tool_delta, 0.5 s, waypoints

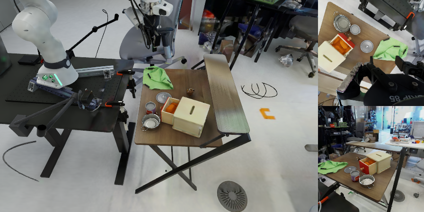R -36 477 818, -2 100 5, -45 -5 89, 59. Camera 822, 0 74 67, 100 0 0

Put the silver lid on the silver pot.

R479471591504500475488
